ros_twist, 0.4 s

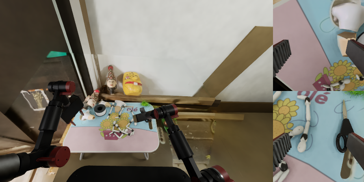R 600 -57 79, 55 19 -81, 33 -94 0, 70. L 560 350 94, 12 -6 -99, 91 -39 13, 70. Base. Camera 104 -3 739, 76 -2 -65, 0 -100 4

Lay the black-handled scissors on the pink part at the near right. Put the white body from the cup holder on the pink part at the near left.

right_twist: {linear: {x: 0.000, y: 0.000, z: 0.000}, angular: {x: 0.00, y: 0.00, z: 0.00}}
right_gripper: {position: 0.070}
left_twist: {linear: {x: 0.000, y: 0.000, z: 0.000}, angular: {x: 0.00, y: 0.00, z: 0.00}}
left_gripper: {position: 0.070}
cmd_vel: {linear: {x: 0.050, y: -0.011}, angular: {z: 0.004}}
